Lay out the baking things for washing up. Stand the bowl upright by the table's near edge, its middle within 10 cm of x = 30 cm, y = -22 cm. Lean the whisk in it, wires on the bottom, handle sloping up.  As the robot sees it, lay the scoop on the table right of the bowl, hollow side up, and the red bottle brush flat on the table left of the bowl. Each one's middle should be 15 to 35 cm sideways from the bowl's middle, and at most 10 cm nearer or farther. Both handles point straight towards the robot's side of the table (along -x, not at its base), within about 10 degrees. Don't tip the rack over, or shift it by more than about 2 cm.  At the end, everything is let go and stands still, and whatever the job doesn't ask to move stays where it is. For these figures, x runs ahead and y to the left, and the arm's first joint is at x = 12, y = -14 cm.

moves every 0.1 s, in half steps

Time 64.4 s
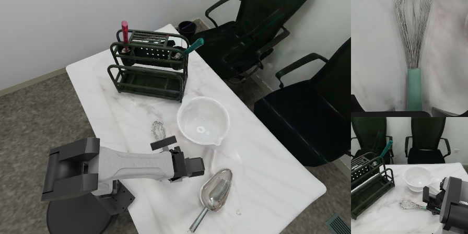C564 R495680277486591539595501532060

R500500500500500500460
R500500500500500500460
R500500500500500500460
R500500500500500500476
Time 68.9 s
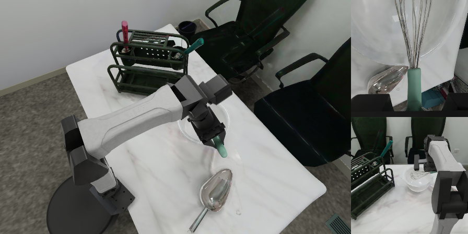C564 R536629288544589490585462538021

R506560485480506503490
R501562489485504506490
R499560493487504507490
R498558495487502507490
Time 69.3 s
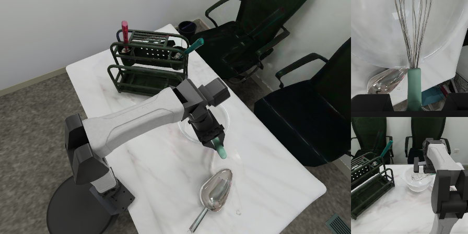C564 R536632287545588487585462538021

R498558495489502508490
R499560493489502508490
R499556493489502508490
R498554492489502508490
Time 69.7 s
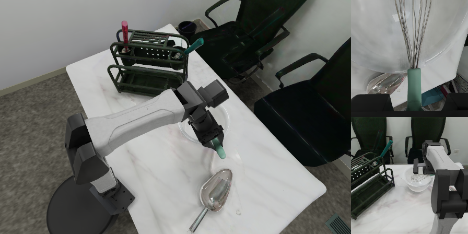C564 R536635288545588487585462538021

R497554494489502508490
R498550492489502508539
R498546492489502508539
R499542490489502508534
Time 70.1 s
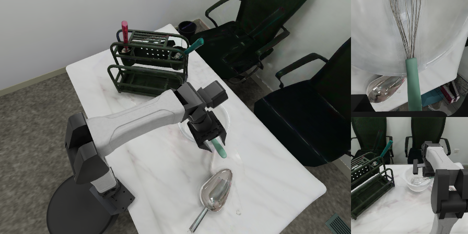C564 R536636288545588487585462537054

R499544490489502508513
R499544490489502508500
R499544490489502508500
R496538491489502508500
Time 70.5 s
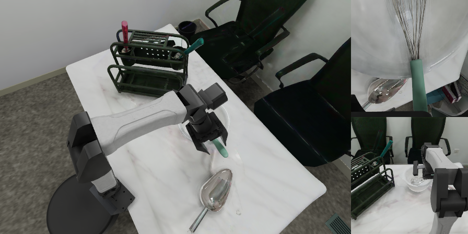C564 R536640287543589484586465538059

R497522494494502503500
R499508497
hold
hold
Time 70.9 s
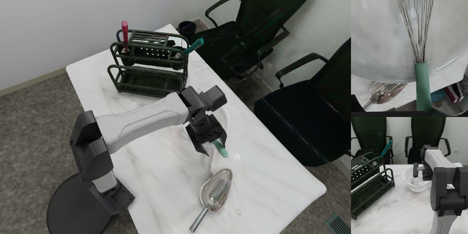C564 R536641287543589482586466538059

hold
R497488505
R495478509
R490458510
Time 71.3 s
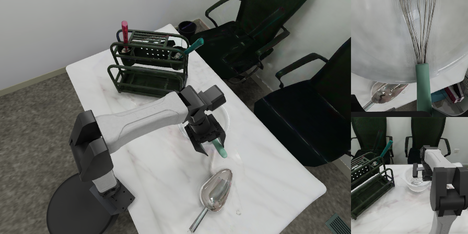C564 R534641287541589481587468539059

R490438515
R487416520506500494500
R483408523507500492500
R474434527517502493500
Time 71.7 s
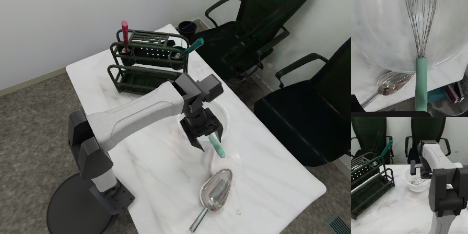C564 R531633290539590481587471540059

R468462530529502493500
R448484538537504495500
R428494545544502499500
R435498540538502502500
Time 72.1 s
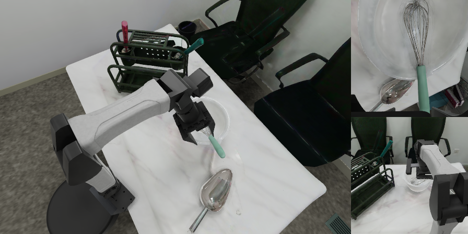C564 R524633295542591492586463535059

R434504542537502504500
R433510544538504502500
R429510543537502504500
R429506543539502503500
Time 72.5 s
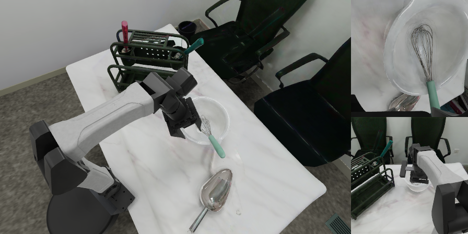C564 R514637302541591505587459528059

R435504540539502503500
R440502536534502505500
R448500529529502505500
R457498525528502504500
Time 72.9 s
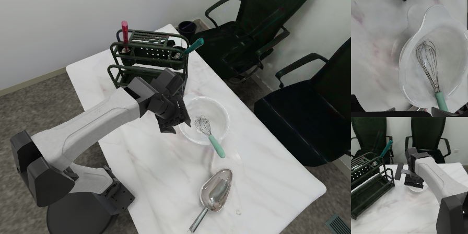C564 R506640307541590517587456522059

R464496521525502504500
R467494519523500503500
R473494517521500502500
R474492515520498504500
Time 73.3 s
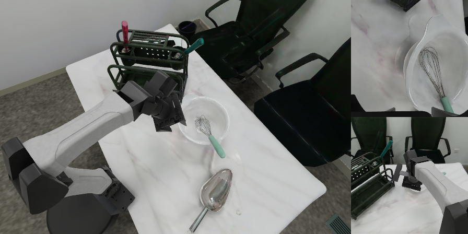C564 R503641309541588523588455517059

R476492514519498503500
R475490516520498502500
R476490514518498501500
R481488510515498501500
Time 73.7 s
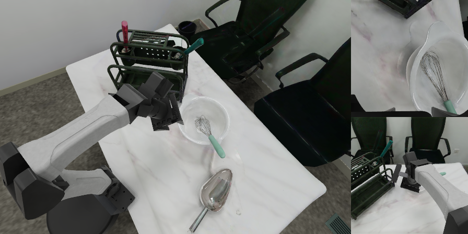C564 R500642311541587528588454514059

R487488507511498501500
R493488505508498502500
R493488505508498502500
R493486505509498500500
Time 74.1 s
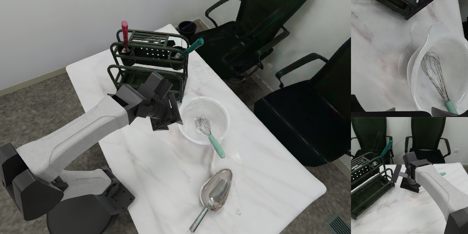C564 R500642311540587529588455514059

R493486505509496500500
R494488503507498499500
R496492503
hold
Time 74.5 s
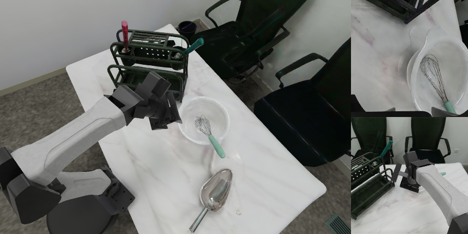C564 R499640311540586532588454513059

hold
hold
hold
R513526509
R524550520
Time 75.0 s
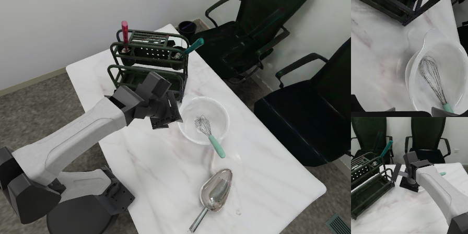C564 R500641313542584535587452512059

R524564518
R520570513492500507500
R518564510492500507500
R519552508493500505500
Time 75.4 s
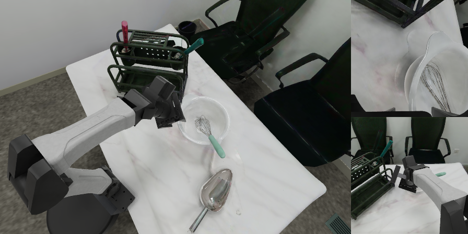C564 R503649317541584535587452512059

R516546504494500503500
R513542500494500503500
R513538498494500503500
R513534498493500505500
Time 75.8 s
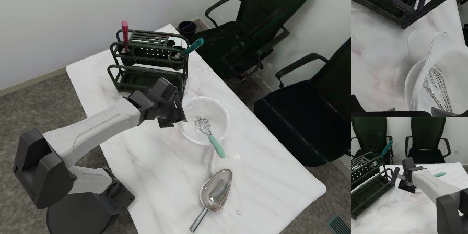C564 R505653319541584536587452512059

R514534496493500505500
R515534497494500503500
R515532497495500502500
R511530492492500502500
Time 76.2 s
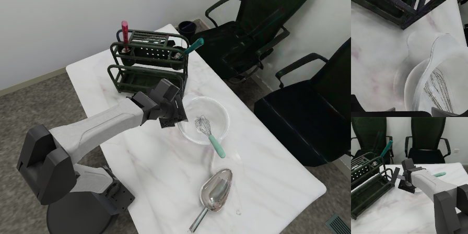C564 R506655320541584536587452512059

R507524490491500504500
R507520490492500502500
R509518491494500503500
R509518491494500503500
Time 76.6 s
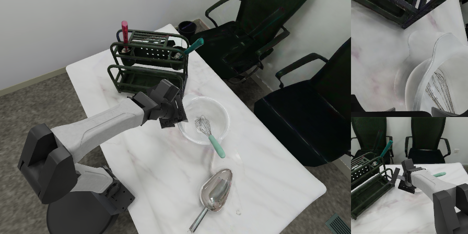C564 R506656320540584535588453512059

R509518491494500503500
R507514492495500502500
R504506497
hold
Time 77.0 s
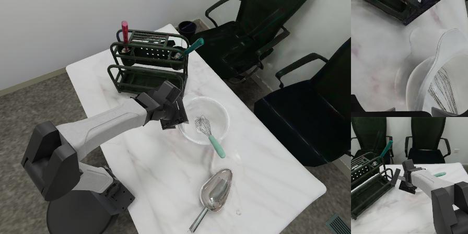C564 R506658319540586533588454513059

hold
hold
hold
hold
R503498499500500500460
